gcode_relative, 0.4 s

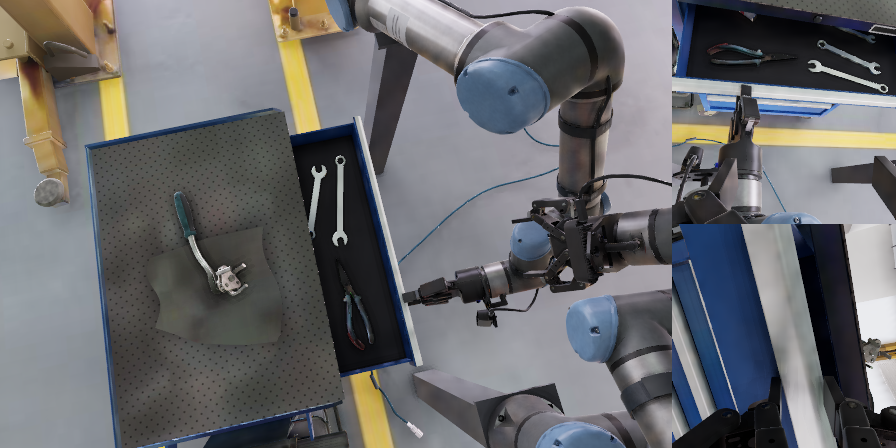R 137 174 -59, 98 0 -20, 19 -21 96, 31. L -24 141 220, 52 -20 -83, 1 -97 23, 88. Camera 314 215 995, -5 -23 -97, -98 21 0

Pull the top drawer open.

T1 G91 G1 X-23.8 Y0.0 Z0.0 A0.0 B0.0 C0.0 S28.1
